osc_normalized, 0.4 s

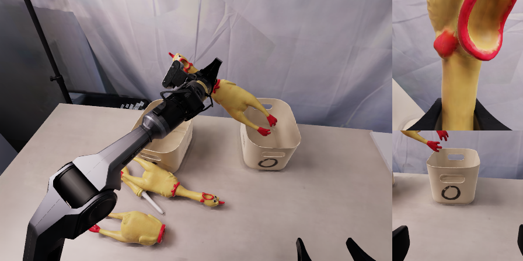R 176 -279 192, 97 10 -23, 11 -99 2, 100. L 557 16 322, 91 -13 -39, 28 -49 82, 22. Camera -21 -25 727, 68 8 -73, 12 -99 0

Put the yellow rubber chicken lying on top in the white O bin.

[0.000, 0.000, 0.000, 0.000, 0.000, 0.000, -1.00, 0.073, -0.505, -0.149, 0.325, -0.369, -0.096, 1.00]
